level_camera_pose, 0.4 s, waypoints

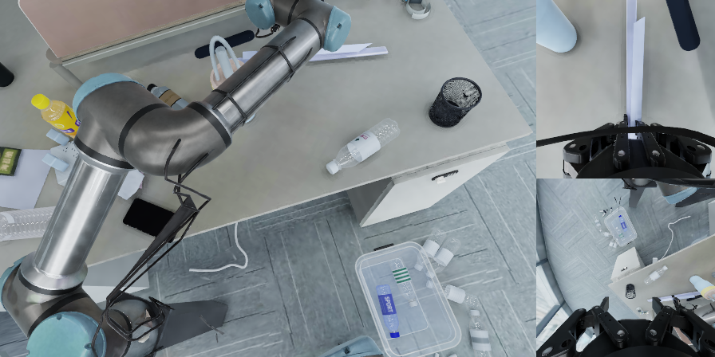R 302 354 72, 15 87 47, -96 2 28, 88. L 9 755 662, 0 100 -1, 0 1 100, 14. Camera 788, -12 93 34, 99 13 0
R576589268515587547404502528088 L502689416500600499500501600014

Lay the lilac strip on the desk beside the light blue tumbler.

L502687416500600500500500600000
